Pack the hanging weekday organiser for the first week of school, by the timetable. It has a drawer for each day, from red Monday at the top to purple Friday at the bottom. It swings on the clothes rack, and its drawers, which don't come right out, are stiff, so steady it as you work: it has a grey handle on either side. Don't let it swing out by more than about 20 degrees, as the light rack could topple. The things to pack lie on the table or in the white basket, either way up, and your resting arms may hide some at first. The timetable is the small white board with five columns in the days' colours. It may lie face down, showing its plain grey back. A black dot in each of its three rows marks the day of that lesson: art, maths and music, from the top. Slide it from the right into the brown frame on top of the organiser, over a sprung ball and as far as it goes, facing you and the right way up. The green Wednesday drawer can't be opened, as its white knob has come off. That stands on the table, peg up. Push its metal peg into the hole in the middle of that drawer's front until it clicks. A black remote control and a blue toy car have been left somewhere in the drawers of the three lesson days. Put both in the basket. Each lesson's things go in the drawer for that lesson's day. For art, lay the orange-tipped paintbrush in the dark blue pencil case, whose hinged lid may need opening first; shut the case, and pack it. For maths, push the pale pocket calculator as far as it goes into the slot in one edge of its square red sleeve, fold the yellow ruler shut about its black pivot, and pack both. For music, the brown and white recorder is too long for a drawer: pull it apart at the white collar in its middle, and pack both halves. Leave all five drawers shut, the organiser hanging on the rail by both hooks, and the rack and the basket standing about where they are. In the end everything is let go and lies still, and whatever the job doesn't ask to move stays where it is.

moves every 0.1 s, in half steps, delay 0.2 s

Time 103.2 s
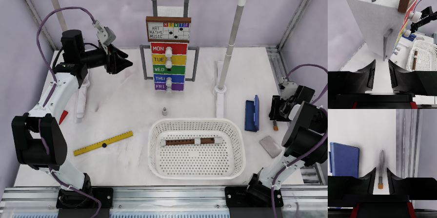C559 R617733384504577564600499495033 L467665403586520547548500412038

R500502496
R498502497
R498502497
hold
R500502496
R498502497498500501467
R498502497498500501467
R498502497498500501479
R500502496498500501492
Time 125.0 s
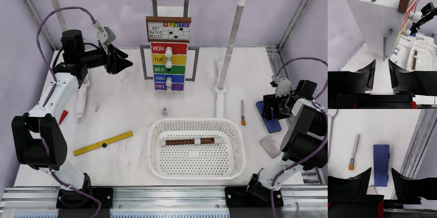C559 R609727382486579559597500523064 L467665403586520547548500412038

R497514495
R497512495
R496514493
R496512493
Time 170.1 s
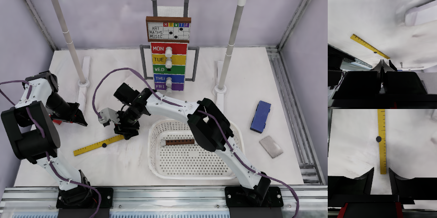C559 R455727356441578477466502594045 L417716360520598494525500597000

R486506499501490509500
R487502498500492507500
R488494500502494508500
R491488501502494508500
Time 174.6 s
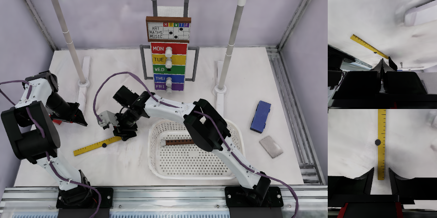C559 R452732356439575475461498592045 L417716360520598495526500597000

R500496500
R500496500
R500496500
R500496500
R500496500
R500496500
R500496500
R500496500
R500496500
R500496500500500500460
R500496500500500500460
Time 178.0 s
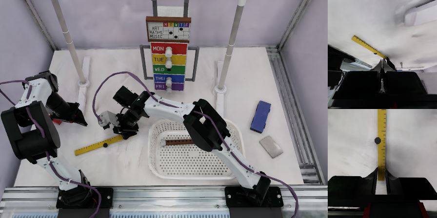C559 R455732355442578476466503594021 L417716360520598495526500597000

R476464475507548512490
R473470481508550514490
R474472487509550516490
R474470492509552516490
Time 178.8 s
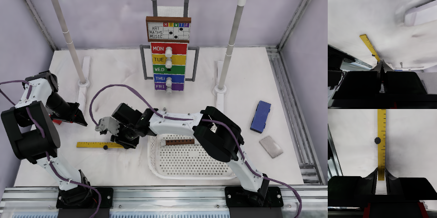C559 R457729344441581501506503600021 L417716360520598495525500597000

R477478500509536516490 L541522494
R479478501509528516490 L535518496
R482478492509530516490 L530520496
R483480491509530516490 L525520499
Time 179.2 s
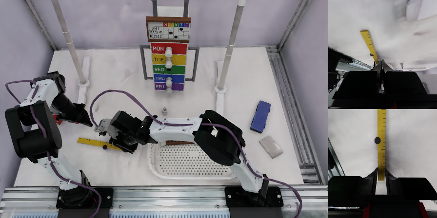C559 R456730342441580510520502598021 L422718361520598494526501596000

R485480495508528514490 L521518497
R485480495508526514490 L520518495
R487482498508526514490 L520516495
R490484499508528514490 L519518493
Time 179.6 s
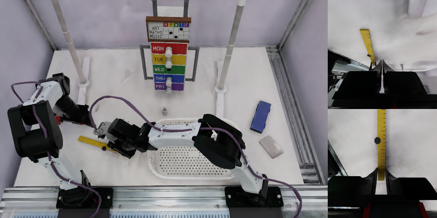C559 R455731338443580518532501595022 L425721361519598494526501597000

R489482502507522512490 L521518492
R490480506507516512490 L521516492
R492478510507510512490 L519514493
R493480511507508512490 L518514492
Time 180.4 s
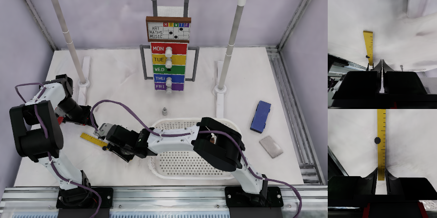C559 R455731337444579526543500590022 L426723362519598496525499597000

R486482504505500509490 L514508489
R489490502503500505490 L513508487
R495498499 L512506488
R499502498 L508502493
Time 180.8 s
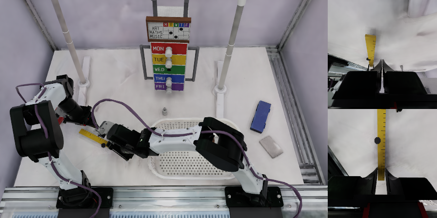C559 R454729338442576529544500590022 L427724361519598495525500597000

R501504497
R502504499
R502504499
R502504499
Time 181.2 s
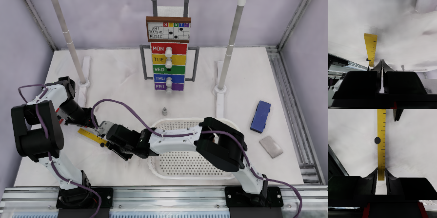C559 R454728338441575529544500590022 L428725360520598494525501597000

R502504499
R502504499
R502504499
hold
L499512498499500503500
L499526494
L499536494500502504500
L498540497
L488530495503502505500
L480522489503502505500
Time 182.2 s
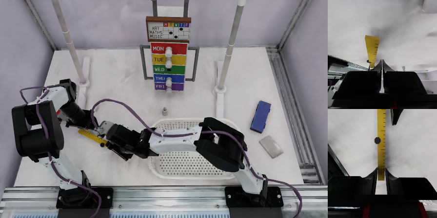C559 R454728338441575529544500590022 L429728359520598494525501597000

L468516470502504503500
L460508459503506505500
L453502449503508505500
L456500440503510505500
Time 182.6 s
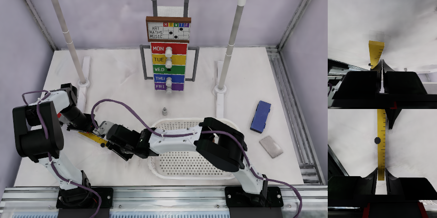C559 R454728337441576529544500590022 L428731356520598494526500597000

R500500507 L467504429499512505500
R501500509 L477506421496512505500
R503500512 L493506418493514504500
R499498514 L508506414489514502500
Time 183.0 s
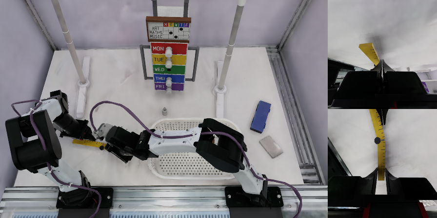C559 R454729335441576527542501591022 L423730349520598499526496596000

R497496515 L525508416487514501500
R495494515503504505490 L540506418485512497500
R493494516503504505490 L550506431485512497500
R491492512503502505490 L555504444485512495500
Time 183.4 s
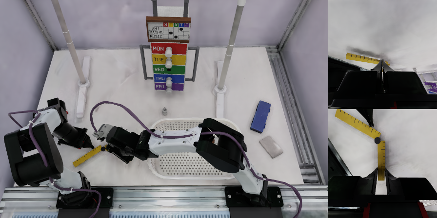C559 R455729335443578526542501591022 L423731341516599501530495595000

R487492505503500505490 L551504453484508496500
R485494495501498506490 L536502463485502495500
R485496486499494505490 L531502475488500495500
R488498484498494504490 L528500484490498494500
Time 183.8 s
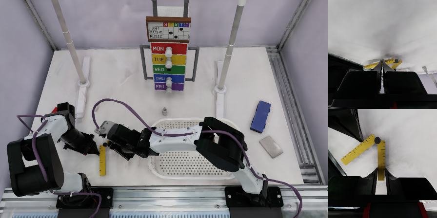C559 R456729339444577531546498589022 L430731335515599498537496593000

R494502485497494502490 L528500488491500496500
R496504486496494500490 L527500491492500495500
R498504485495494499490 L525502492494498497500
R501506486496496498490 L525502495494498497500
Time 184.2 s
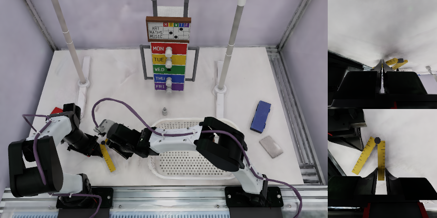C559 R454728339442575532546498589022 L433731334516599495538498592000

R502506487496496498490 L522502494495498496500
R502506487 L517500497
R503506489 L511500498
R504506491 L509500499
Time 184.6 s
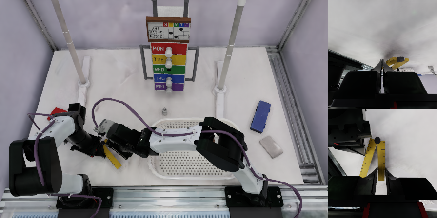C559 R454728339441575531546499589022 L436732333515599494539500592000

R503506494 L507500500
R503506494 L507500500
R503506494 L507500500
R504506495 L505500501
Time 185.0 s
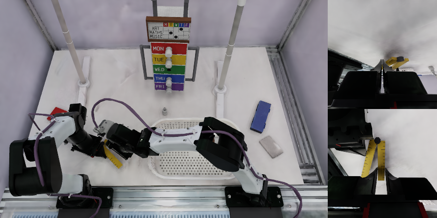C559 R454728339441575530545499589022 L437732332516599493539500592000

R504504495 L504500502
R505504497
R506504499
R504504500
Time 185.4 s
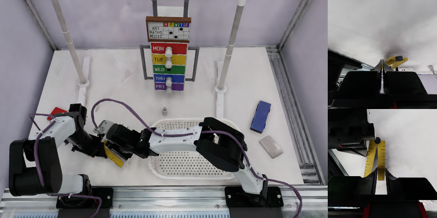C559 R453728338441575530545499590022 L438731332517598493538500592000

R504504500
hold
hold
hold
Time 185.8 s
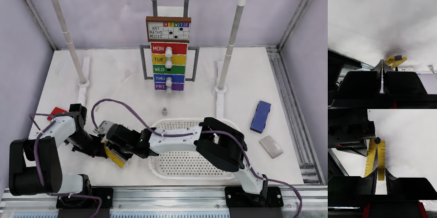C559 R454728338441575529544500590022 L438731332518598493538500593000

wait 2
L474494492501502502500
L452488482502506503500
L432474487504504502500
R501500506 L423462492502508503500
R505512513 L436456498499510503500
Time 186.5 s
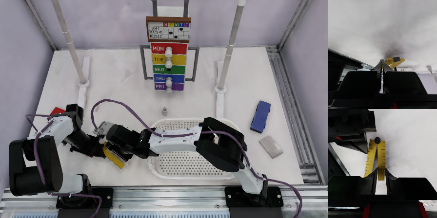C559 R454728337441576528543501590022 L435731332519598494536499593000

R507524517501504497490 L449458504498512504500
R507530517500504496490 L463464501495512503500
R506534515500504496490 L470468497492510502500
R503528512 L471468498492508502500
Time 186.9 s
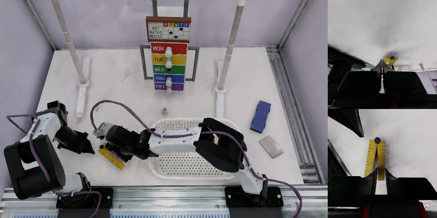C559 R453729336441576527542501591022 L426726335518598497535496594000

R501518513 L472466500492506502500
R498508513 L480476493492506502500
R498506513 L486484488494506501500
R501506513501504502514 L492492482494506501500
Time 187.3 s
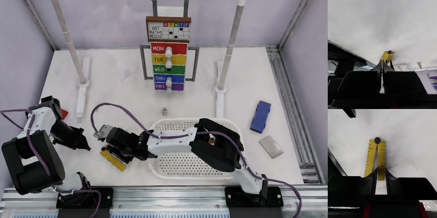C559 R454733336443578526542501591022 L422722337518598496536497593000

R501506513501504502508 L493492483494506501500
R501504513501504502507 L492492486494504501500
R503506512 L493494488495504503500
R503506512 L492494491
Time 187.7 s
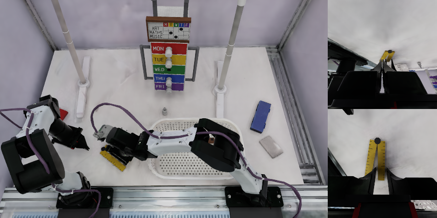C559 R454733336442577527542501591031 L422721337519598495536498593000

R506508510 L494496494
R506508506 L496496498
R503490501502500499500
R502474499504500500500
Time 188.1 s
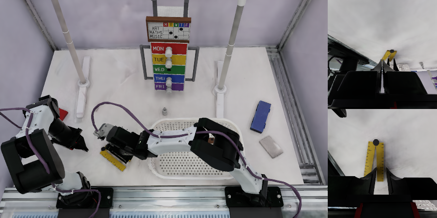C559 R453733337442576527543501590029 L421721335518598493538500593000

R503462498
R504452500505500501500
R506436506511500503500
R506420510516500504500
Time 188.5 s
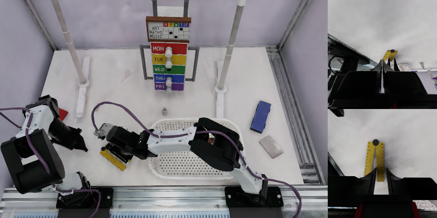C559 R453733337442577527543501590029 L421720335517598492538501592000

R507402517524502509500 L512500512511510498532
R509390523530502512500 L525498522520522495532
R512390528533502513500 L537498532531532493527
R514400527536500514500 L547500540538540494500
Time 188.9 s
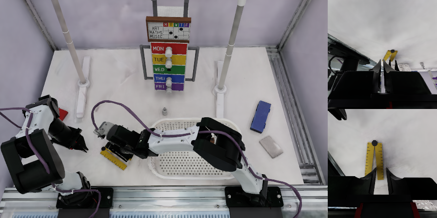C559 R454729339442575531544498590029 L421720335517598493539500592017

R514408524536500514500 L549504541539540491500
R516412523539500514500 L549508536536540490500
R518410527539500514500 L548510534536538490500
R520404530539500519500 L550510538539540491500
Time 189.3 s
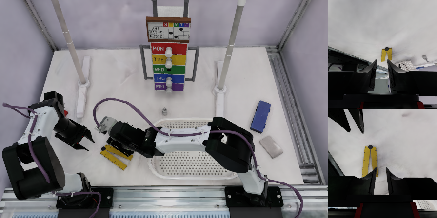C559 R457720343439568540545488588029 L425719340517598505554486583032

R523402531539502519511 L553508538539542491500
R524402530540502521511 L551506540539542491500
R527402530540502521508 L551506540539542491500
R532404530540502521500 L551506540541540490500
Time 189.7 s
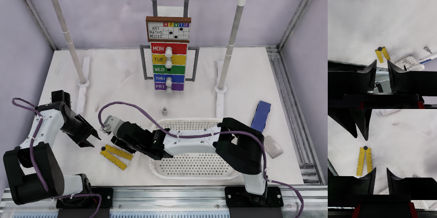C559 R460714346436560549545478586036 L431719345521596516567474569032

R534406531538502522500 L554504540541542490500
R535404533539504523500 L553502543542542489500
R538404533539504523500 L553502543542542489500
R541404534539504523500 L554500540542542489500
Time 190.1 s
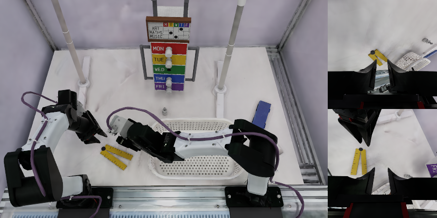C559 R465708348432548555546469583040 L436720349527593526577463552032

R540404532539504523500 L557498541543544491500
R541404529539504523500 L559496544545546490500
R541404529539504523500 L558496543547546489500
R542404528541504522500 L557496541545544490500
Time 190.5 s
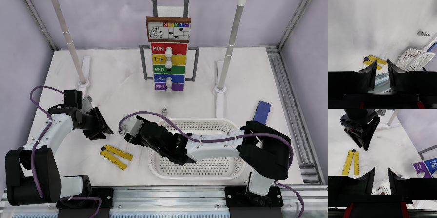C559 R470702351430537561548461579040 L441720354534588533583455534032

R547400528542504524500 L556498536542542489500
R550396529545504525500 L558498535541542490500
R557388529550504526500 L561500536542544489500
R559380530554504529500 L562502535543548491500
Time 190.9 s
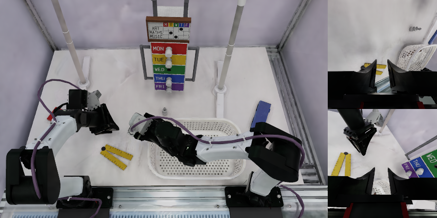C559 R477695356428521566552452571040 L448719359543580542586449507032

R560374527558502531500 L565502536545550490500
R560370523559500533500 L566498538547550489500
R540388509546498526500 L553496527538540489500
R541388506546498526500 L552494525538538489500
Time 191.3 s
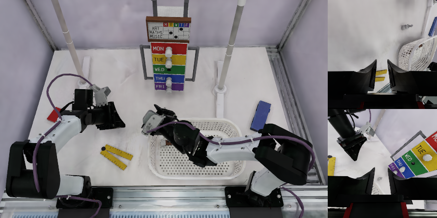C559 R487686362430501571559444558040 L454719364553572545584449484032

R546386503547498528500 L555494523541540490500
R543404502539498523500 L550498517534536491500
R552406506541500522500 L554500517536538490500
R553402499544500523500 L555496519538540489500
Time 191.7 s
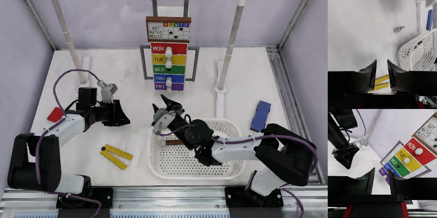C559 R493676366432482571565440547040 L459719369561564547580451464032

R540416493537498520500 L562494522542544489500
R528434488527496514500 L565494520545546490500
R509450483519494509500 L566488521547546489500
R504466484512494505500 L564484522548544488500
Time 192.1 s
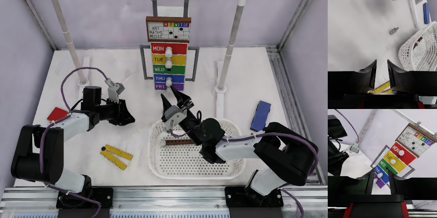C559 R500667369436466569571440536040 L465720372568558545572455447032

R504474486509496504500 L563482523547544489500
R505480488508498502500 L563478523548544488500
R506482490505498501500 L561474524548542488500
R505486492 L563468528550542487500
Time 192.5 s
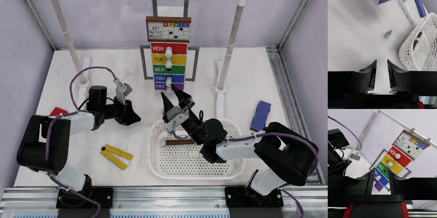C559 R500664368435462566572440535040 L471721375576550541562463431032

R501490495 L561466529550542487500
L562466526548542488500
R497510502 L559466521548540488500
R497512502 L559468517547538489500
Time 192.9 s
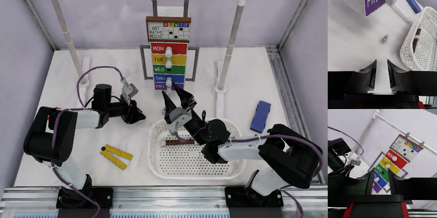C559 R501661366436458564573440534040 L476721378583542536550474417032

R497512502 L556470513544538488500
R497510502 L556472513542536489500
R497510502 L553476511535532489500
R497510502 L548482507529526490500
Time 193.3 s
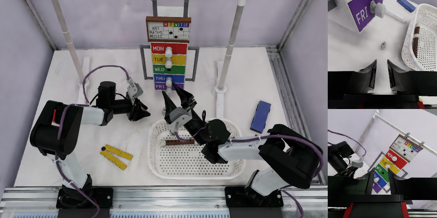C559 R501661366436458564573440534040 L482720381588536531538486409032

R497508502 L543486502523520491500
R499504503 L540488502518518492500
R499504503 L539490500518516492500
R499504503 L539490503516514491500
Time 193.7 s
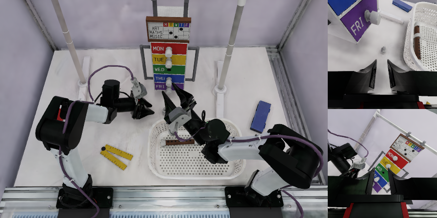C559 R501662367435459564572440534040 L486720383591532527531493405032

L537490499516514491500
L532488500514512492500
L525484499514512492500
L522482498512510493500
